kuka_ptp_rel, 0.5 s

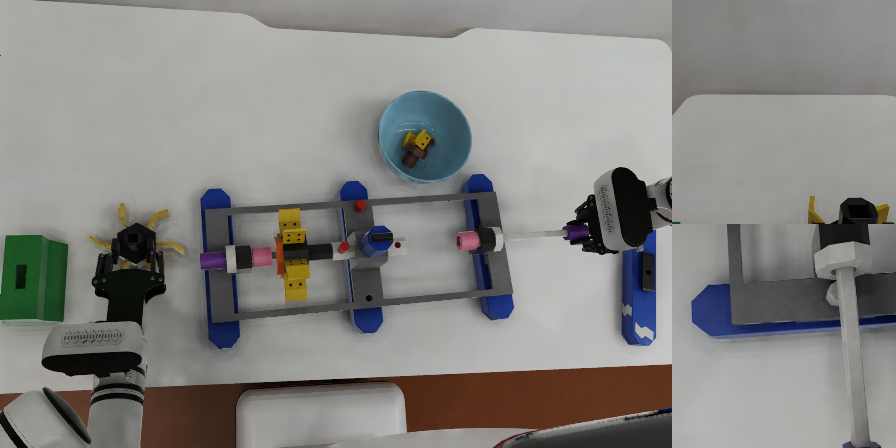R joints 46 71 22 61 102 -50 -258, 330 -331 80, 0 8 -100, 100 6 1, 22. L joints -23 -103 42 -59 39 88 7, 311 331 67, 91 2 -42, 2 -100 0, 39. Camera 153 197 892, 23 -17 -96, -5 -98 17

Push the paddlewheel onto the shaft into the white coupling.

R: GRIP(0.0)
L: PTP_REL {A1 -0.56, A2 -0.61, A3 -0.46, A4 2.14, A5 -0.46, A6 -2.04, A7 -0.72}
L: GRIP(39.3)
